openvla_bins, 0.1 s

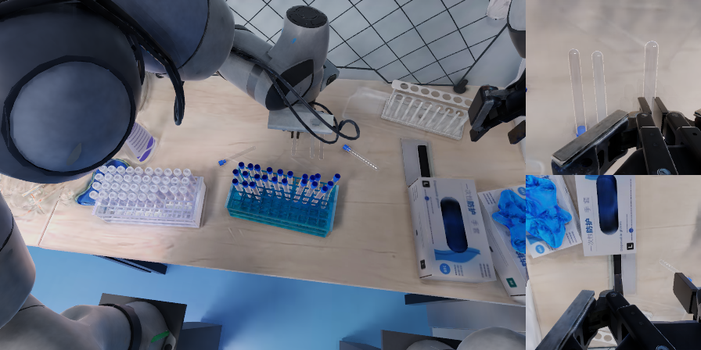R 365 -63 474, 5 43 90, -99 -8 10, 54. L 87 -111 802, 4 44 90, -99 -10 9, 10. Camera 718, -6 -43 -90

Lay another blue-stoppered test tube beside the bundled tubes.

128 128 128 128 128 128 157 128 129 129 128 128 128 0
